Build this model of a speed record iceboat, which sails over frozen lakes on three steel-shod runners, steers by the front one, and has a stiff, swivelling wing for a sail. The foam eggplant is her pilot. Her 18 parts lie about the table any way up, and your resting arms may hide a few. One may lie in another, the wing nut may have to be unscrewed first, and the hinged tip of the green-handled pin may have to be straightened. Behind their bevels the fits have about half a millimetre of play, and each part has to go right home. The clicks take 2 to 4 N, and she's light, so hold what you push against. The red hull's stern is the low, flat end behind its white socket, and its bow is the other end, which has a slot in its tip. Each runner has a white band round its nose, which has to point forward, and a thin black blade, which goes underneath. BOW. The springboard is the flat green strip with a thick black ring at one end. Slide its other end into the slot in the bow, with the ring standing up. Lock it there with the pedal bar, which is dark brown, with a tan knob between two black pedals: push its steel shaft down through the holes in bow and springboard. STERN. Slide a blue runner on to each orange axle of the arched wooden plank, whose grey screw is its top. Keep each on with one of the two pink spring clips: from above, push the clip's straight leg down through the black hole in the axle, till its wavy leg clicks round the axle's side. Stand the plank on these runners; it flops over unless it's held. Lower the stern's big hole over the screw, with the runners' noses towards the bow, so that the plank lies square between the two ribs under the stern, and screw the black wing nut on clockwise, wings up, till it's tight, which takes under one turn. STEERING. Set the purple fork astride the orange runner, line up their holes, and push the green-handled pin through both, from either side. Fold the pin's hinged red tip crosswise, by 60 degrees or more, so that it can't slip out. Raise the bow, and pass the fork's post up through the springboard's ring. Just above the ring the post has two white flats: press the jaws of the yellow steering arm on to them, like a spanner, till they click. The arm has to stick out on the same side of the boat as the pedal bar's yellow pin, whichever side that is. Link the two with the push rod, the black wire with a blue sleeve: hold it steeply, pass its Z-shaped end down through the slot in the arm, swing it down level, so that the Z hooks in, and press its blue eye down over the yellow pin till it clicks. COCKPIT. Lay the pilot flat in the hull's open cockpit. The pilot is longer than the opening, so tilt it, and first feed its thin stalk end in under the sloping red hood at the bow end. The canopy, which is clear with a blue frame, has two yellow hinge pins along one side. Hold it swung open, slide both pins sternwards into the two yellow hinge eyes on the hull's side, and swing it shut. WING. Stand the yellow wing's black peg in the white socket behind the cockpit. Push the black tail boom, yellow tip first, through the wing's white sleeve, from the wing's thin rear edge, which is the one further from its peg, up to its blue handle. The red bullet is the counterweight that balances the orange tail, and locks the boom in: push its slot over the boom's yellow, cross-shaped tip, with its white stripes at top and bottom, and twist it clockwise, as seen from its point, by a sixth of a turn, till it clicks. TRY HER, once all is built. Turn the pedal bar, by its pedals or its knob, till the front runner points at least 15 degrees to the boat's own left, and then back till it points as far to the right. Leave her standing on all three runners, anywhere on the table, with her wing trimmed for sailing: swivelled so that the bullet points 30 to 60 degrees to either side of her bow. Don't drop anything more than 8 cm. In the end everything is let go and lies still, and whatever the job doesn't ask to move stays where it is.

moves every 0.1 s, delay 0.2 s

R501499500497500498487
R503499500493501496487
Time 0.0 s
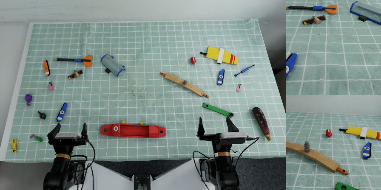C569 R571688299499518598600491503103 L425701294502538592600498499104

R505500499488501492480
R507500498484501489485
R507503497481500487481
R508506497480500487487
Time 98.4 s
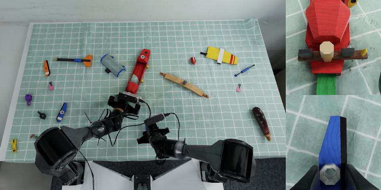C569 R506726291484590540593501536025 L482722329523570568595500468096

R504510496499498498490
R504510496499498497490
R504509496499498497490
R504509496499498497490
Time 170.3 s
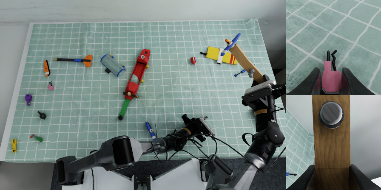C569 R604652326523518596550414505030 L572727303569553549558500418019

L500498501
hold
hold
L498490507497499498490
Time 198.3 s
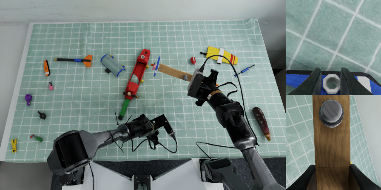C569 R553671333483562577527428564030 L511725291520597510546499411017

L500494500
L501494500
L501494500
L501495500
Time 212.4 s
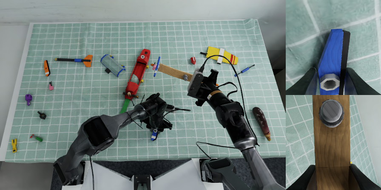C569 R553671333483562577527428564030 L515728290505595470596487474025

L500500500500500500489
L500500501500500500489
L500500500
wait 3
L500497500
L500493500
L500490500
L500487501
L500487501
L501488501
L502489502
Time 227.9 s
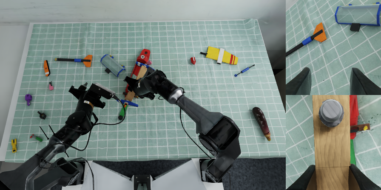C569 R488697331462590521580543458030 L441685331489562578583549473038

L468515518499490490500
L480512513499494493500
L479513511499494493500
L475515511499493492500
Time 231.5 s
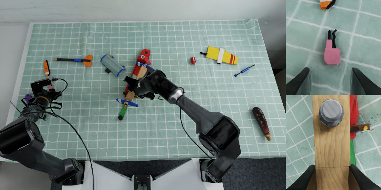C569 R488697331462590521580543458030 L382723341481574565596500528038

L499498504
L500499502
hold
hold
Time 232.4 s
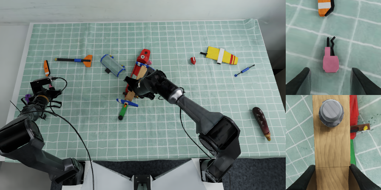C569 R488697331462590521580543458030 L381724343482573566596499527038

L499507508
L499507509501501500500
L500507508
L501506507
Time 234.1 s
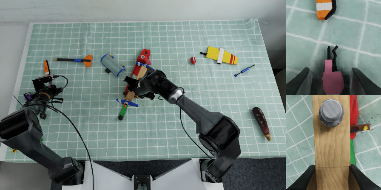C569 R488697331462590521580543458030 L380730349482572567596499527038

L500500499500500500472
L500501499500499500485
L500500499500499500491
L500500499500500500491
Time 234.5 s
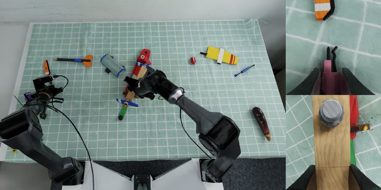C569 R488697331462590521580543458030 L380730349482572567596499526019

L500501499500500500491
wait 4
L501497499
L500493499
L500490499
L500487499
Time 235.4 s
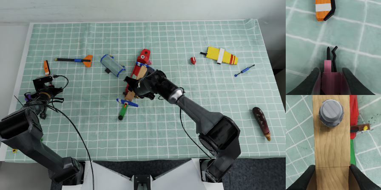C569 R488697331462590521580543458030 L380730349482572567596499527019

L499488499
L498491500
L497493500
L497493500
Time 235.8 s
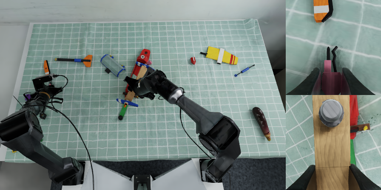C569 R488697331462590521580543458030 L380728349483572567597499526019

L498493501
L498493501
L498495501
L498496501
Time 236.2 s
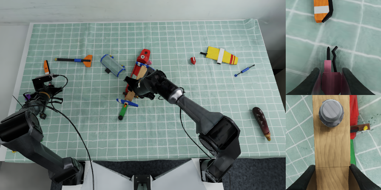C569 R488697331462590521580543458030 L380727348482572567596499526019

L498497501
L499498501
hold
hold
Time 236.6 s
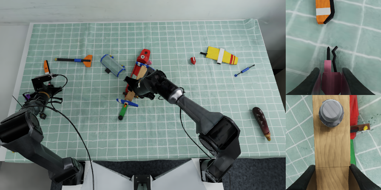C569 R488697331462590521580543458030 L380726348482572567596499526019

hold
R489496499501500504490
R479492499502499508490
R466487498504499514490
R457482498505499518490
R459483498505499516490
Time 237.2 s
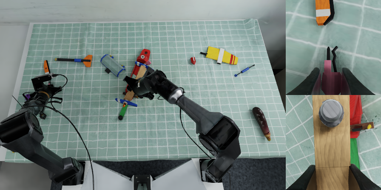C569 R486696331459589522578547458030 L380726349482572567596500526019

R460483498505499517490
R458482498506500518490
R464485499506501515490
R464485500506503517490
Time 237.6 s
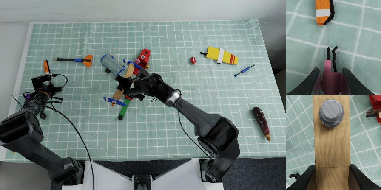C569 R472689331441576527566565462030 L380726349482572567596500526019

R463485500505504518490
R473491501504503514490
R474490503505505514490
R474488504505508516490
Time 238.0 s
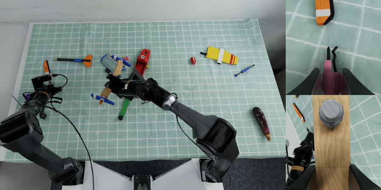C569 R461683330429562533551578464030 L380726349482572567596500526019

R475486508506512517490 L506493503502500499490
R479486510507514518490 L511486506503499499490
R487491511506515514490 L520478508506499497490
R493495511504515512490 L527474510507498495490
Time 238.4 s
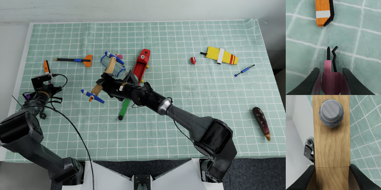C569 R453678332424547544533588465030 L381724350482571568596499526019

R497499511504514509490 L531473509508498494490
R499501508503510505490 L523485504505499495490
R503504507503511503490 L524487501504499494490
R505506507503512503490 L528485501505499492490
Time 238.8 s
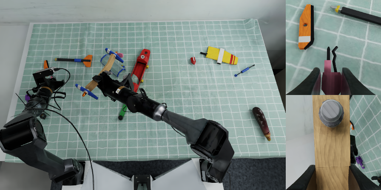C569 R451675336426535557516592464030 L389714355483564575596493527019

R507507508503514503490 L534479503507499491490
R505508506502511502490 L526486502505499493490
R509510506502511500490 L526486500505499493490
R512512505502513499490 L530485499506500492490
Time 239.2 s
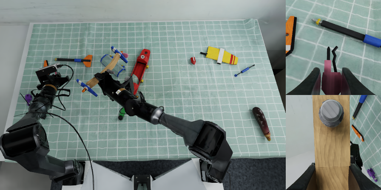C569 R453676338432531566508593464030 L396707356487559579595486527019

R514514506503515499490 L536481500507500491490
R511512504502511499490 L526486500505500493490
R513514503502511498490 L527485499506500492490
R516516502501513497490 L530484497506501491490
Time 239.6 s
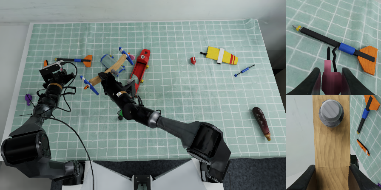C569 R457677340441529575502594465030 L406701358490554584593476526019

R520518503502515496490 L537480497508501489490
R515516501501511496490 L527486498506501491490
R517517500501511496490 L527485496506501490490
R519519498501512495490 L530484494506501489490
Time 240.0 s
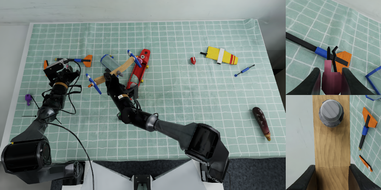C569 R462681341454529584498594466030 L417693358496547588590464523019

R523522498502515494490 L536481493507501487490
R522522497501514493490 L538479491508501485490
R520520497501512493490 L537479489508500484490
R517516496501509494490 L533482488507500486490
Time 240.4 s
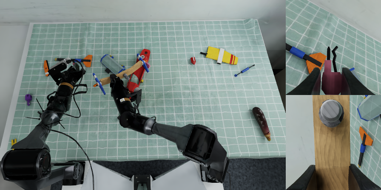C569 R469686341468530590496594467030 L427686357503540592585451519019

R511512497501505495490 L532483486506500485490
R506508497501502496490 L533483483505501484490
R502506498501501496490 L527487485504501486490
R501506498501500497490 L527488482504500485490
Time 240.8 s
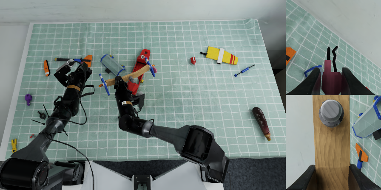C569 R473688341475530592496595468030 L439678353509532594575435514019

R501506498501500497490 L529489479503500482490
R500505498501500497490 L521492483502500486490
R500504498 L519494481501499485490
R500503498 L522496476500499482490
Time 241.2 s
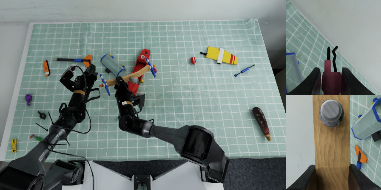C569 R473689341476531592496595468030 L448674348515526596563423511019

L524499471498499479490
L522503469496498478490
L518509468494498479490
L515514466492498480490
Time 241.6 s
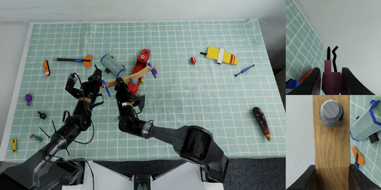C569 R474690340477531592498595468030 L457671340519522596544411512019

L511520467490497481490
L508522470490497483490
L504520476491497488490
L501520481492497491490
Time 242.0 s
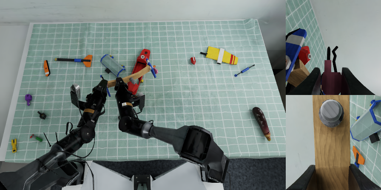C569 R473690340476530592498595468030 L463674328524525594518404521019

L500519485494498493490
L499518488495498495490
L499516490495499496490
L498513492496499497490
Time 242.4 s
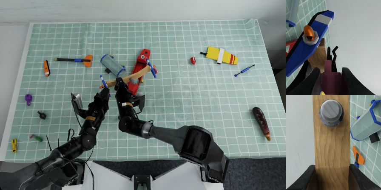C569 R473690340476530592498595468030 L464678323524529592508404528019

L498511493497500498490
L497511497
L496510501498500500490
L495510503
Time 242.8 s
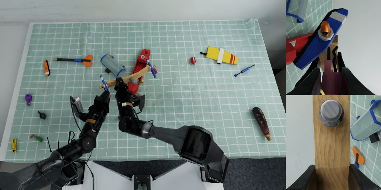C569 R473690340476530592498595468030 L464681321525532592503405532019

L496510503
L499509501
L500509499499501503490
L500509499499501503490
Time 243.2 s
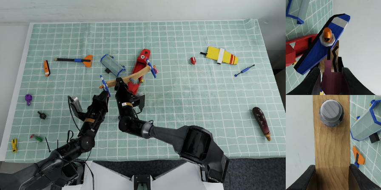C569 R473690340476530592498595468030 L463681322524531592500405532019

L500509499499501503490
L499509499499501503490
L500508499499501503490
L500505500
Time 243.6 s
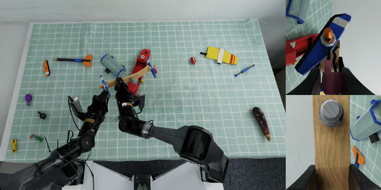C569 R473690340476530592498595468030 L463682322525532592501405532019

L500503500
hold
hold
hold
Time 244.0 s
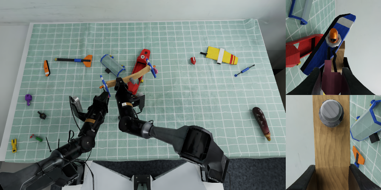C569 R473690340476530592498595468030 L463683322525532591503406533019

hold
L499497503498501499490
L499494506497501498490
L500493505498502498490
L502490503
L503489501
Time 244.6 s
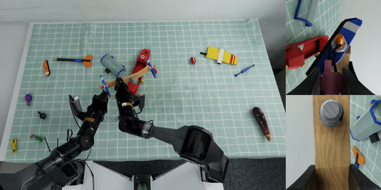C569 R473690340476530592498595468030 L462685322525536590503407537019

L503489501503500498490
L502488501503500498490
L501491501
L500494501
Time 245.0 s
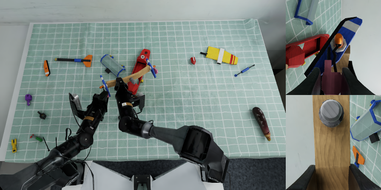C569 R473690340476530592498595468030 L462684323526537589503407537019

L500497501
hold
hold
hold
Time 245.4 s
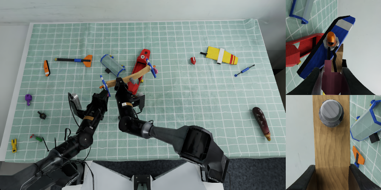C569 R473690340476530592498595468030 L462683323526535590502407535019

hold
hold
L500499500
L500498500
hold
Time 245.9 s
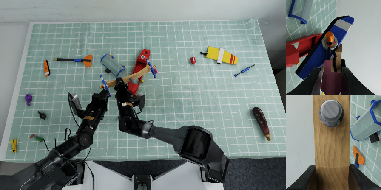C569 R473690340476530592498595468030 L462682323526535590502406535019

hold
hold
hold
L501501499500500499505
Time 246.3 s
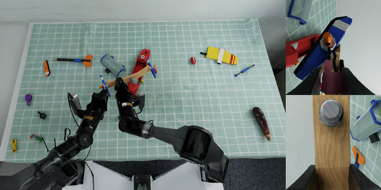C569 R473690340476530592498595468030 L462682323526534590502406535019

L500502499
L499502501500499500500
L498503502
L497503504
L496504505
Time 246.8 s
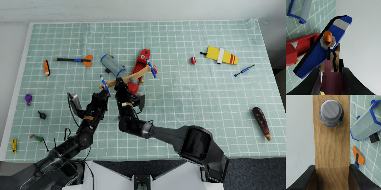C569 R473690340476530592498595468030 L462682323526534590501406535020

L496505506
L497507505
L498508503
L500508502
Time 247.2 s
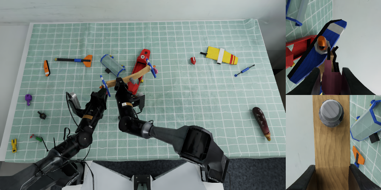C569 R473690340476530592498595468030 L461681325525532591500406533020

L500509501
L500508500
L500508500
L500508500
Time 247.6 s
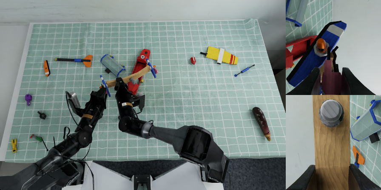C569 R473690340476530592498595468030 L461681325526532591500406533020

L500507500
L500505500
L500504500
L499503499
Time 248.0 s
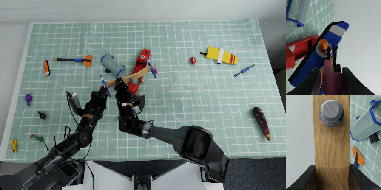C569 R474690340476531592499595468030 L461682325526533591501406534020

L499503499
L499503499
L499502499
L499502499
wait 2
L501501497
L503500495
L503499494
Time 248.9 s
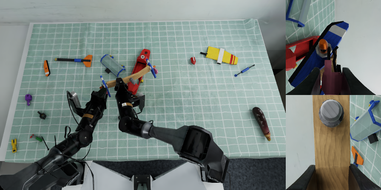C569 R473690340476531592499595468030 L461682325526533591502406534020

R499498501 L504498492
R499498501 L505496491
R500498501 L504495492
R500498501 L501491497
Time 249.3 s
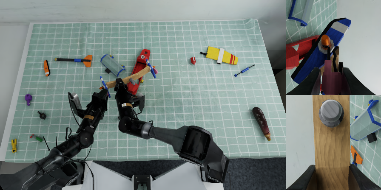C569 R473691340476531592500595468030 L462684323525535590502407536020

R500498501 L499489500503499499500
R500498501 L499489501503499499500
L500489501504499499500
L500489501504499499500
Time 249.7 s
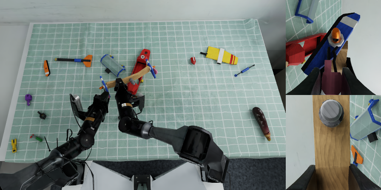C569 R473690340476531592499595468030 L463685322525537589503408538020

L500491501503500499500
L500493501
L501496501
L501497501
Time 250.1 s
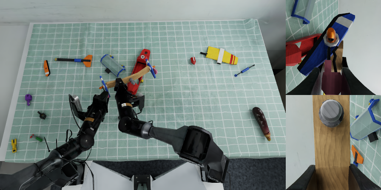C569 R473690340476531592499595468030 L463683322525535590502407536020

L502498501
L502498501
hold
hold
hold
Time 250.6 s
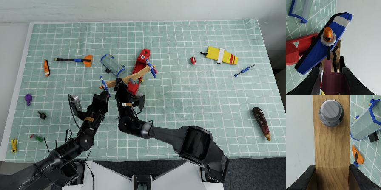C569 R473690340476531592499595468030 L463682322525534590502406535020

hold
hold
L499501501
L498502503
L497503504
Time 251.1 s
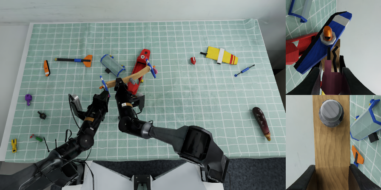C569 R473690340476531592499595468030 L463682322526534590502406535020

L497504505
L497505505
L497507505
L497508505
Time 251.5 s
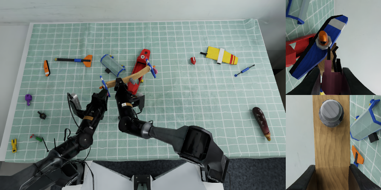C569 R473690340476531592499595468030 L462681324526533591502406534020

L497508504
L498507502
L499507501
L500507500
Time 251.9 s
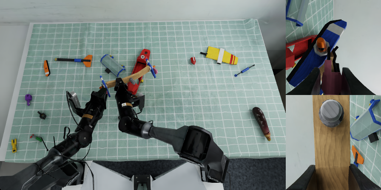C569 R473690340476531592499595468030 L461681325526533591502406533020

L500507500
L499507500
L499505500
L499504500
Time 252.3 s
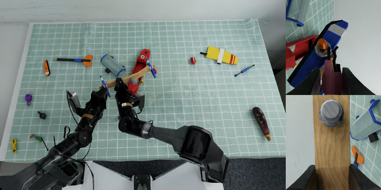C569 R473690340476531592499595468030 L461682325526533591502406534020

L499504499
L499504499
L499503500
L499503500
